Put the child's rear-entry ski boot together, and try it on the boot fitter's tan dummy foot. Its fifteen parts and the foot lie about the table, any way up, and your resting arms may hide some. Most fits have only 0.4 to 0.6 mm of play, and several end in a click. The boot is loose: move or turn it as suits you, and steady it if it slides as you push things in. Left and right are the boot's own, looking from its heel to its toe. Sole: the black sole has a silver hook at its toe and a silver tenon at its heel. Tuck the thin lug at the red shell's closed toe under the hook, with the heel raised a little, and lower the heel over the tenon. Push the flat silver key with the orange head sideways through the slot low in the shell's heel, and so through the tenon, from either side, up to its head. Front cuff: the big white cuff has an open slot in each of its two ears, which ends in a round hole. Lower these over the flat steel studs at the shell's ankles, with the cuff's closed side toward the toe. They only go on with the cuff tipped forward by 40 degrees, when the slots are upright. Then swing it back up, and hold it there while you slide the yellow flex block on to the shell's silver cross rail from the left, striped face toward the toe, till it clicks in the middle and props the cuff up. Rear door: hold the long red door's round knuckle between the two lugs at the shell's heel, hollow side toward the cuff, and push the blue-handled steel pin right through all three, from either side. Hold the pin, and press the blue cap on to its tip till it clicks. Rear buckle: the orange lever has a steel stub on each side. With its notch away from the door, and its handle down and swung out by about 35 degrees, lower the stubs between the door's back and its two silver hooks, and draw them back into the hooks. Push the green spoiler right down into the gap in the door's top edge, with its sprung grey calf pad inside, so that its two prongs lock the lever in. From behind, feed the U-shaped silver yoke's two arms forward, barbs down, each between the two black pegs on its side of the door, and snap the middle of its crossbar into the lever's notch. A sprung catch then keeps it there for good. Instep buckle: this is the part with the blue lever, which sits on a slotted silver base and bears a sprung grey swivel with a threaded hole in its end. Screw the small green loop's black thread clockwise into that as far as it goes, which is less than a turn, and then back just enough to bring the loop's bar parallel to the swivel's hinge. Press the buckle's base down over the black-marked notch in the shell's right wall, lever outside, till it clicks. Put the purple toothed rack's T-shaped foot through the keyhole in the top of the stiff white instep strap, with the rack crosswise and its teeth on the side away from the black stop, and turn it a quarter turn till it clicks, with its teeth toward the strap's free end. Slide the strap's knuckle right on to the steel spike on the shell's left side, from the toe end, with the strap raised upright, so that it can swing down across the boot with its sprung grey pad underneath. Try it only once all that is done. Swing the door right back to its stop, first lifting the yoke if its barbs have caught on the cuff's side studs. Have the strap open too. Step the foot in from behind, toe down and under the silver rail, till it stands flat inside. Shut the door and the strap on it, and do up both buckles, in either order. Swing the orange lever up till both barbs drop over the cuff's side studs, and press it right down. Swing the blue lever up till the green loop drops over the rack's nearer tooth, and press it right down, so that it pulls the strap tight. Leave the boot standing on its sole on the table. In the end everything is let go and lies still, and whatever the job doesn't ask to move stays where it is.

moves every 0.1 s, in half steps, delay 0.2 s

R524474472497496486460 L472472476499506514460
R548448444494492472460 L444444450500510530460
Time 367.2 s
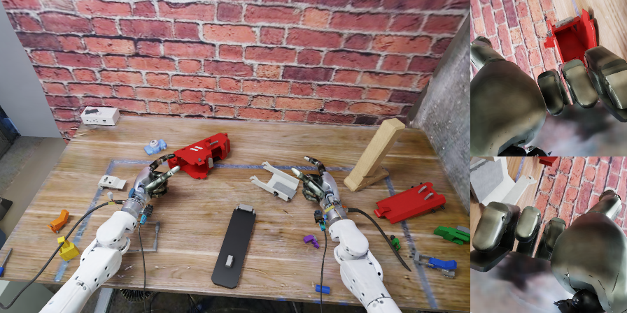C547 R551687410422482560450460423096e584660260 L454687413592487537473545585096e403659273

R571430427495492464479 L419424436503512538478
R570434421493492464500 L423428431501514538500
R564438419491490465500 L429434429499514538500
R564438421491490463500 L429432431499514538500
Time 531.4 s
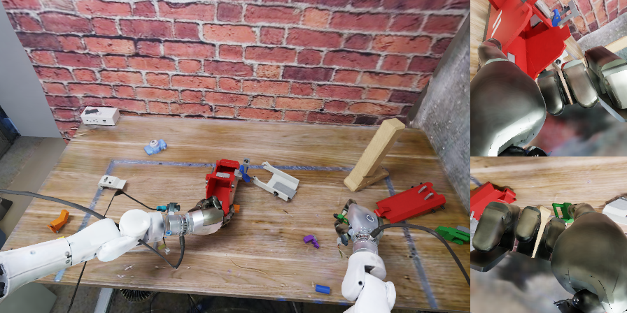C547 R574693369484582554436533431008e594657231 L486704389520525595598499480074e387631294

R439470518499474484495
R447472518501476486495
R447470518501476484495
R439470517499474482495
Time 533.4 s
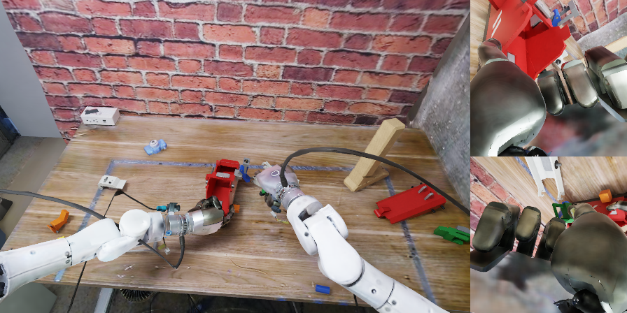C547 R520676379493594534520535408008e600645269 L486704389520525595598499480074e387631294

R445464522501480488495
R447472518499480486495
R445468518501480488495
R467476514504488494495
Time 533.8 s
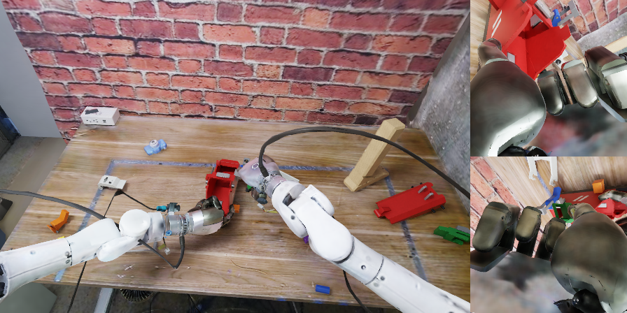C547 R509672381497595531537530412008e596643278 L486704389520525595598499480074e387631294

R473480512502490494495
R475486510499488492495
R473482512502488494495
R479482512502492496495
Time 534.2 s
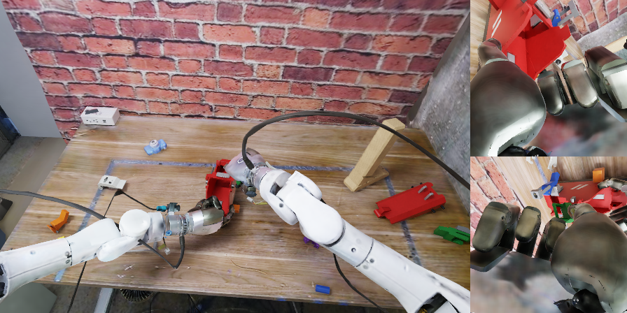C547 R503670383499595530546527415008e593641285 L486704389520525595598499480074e387631294

R480486507500494496495
R482488507502494496495
R482488507502494496495
R484488507502494496495
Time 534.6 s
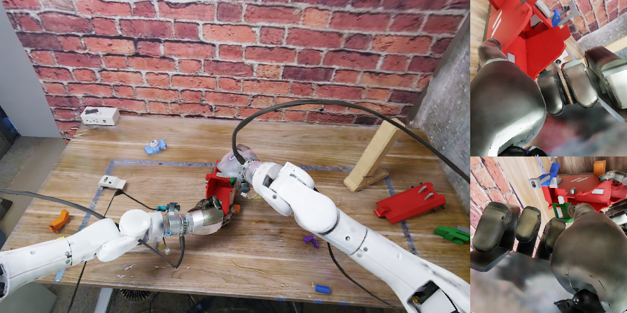C547 R499668384501595530551525418008e591639290 L486704389520525595598499480074e387631294

R484488507500494496495
R490490507
R496492506
R500494504
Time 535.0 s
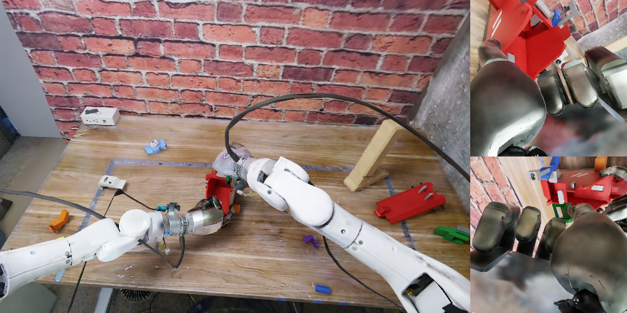C547 R497667384502596529554524419008e590638292 L486704389520525595598499480074e387631294

R500496502
R500496502
R500496502
R500496502
R500496502
R500496502
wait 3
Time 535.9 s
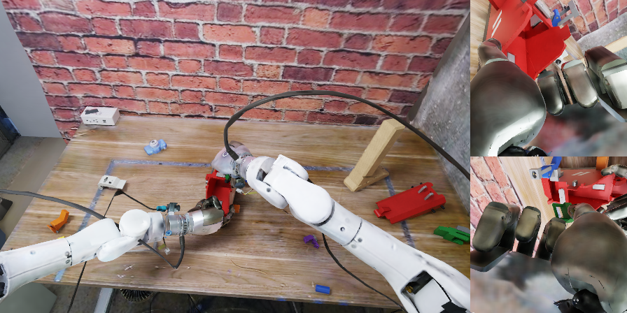C547 R497667385502595530554524419008e589637293 L486704389520525595598499480074e387631294

hold
R510490523509492487495
R520480549516486475495
R529472564520486468495
R529472566520486468495
R525488562520484468495
